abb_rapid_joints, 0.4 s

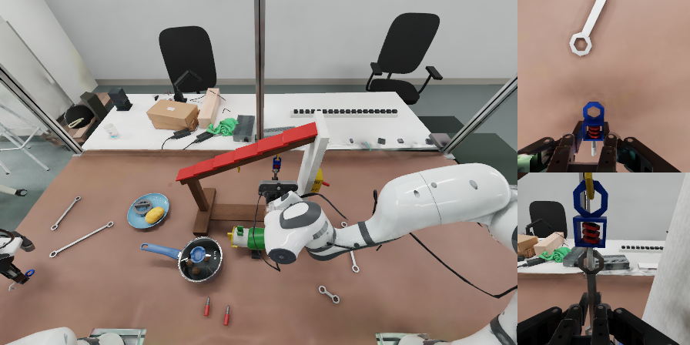R joints -7 35 69 -119 -117 104 121, 545 -61 287, 94 -2 -35, -1 -100 2, 10. L joints 22 21 33 -137 5 151 72, 240 951 50, -22 9 -97, -39 -92 0, 28. Camera 69 1 930, 63 0 -78, 0 -100 0
T_ROB_R: MoveAbsJ [-7.1,35.4,69.0,-118.8,-117.3,104.0,121.2], vmax, fine, tool0;
T_ROB_R: g_MoveTo 9.7;
T_ROB_L: MoveAbsJ [22.0,20.8,32.9,-136.8,4.6,151.5,71.9], vmax, fine, tool0;
T_ROB_L: g_MoveTo 27.6;

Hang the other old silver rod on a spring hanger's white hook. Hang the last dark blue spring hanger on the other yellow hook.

T_ROB_R: MoveAbsJ [-7.0,35.3,69.2,-118.7,-117.0,103.1,121.7], vmax, fine, tool0;
T_ROB_R: g_MoveTo 0.0;
T_ROB_L: g_MoveTo 0.0;
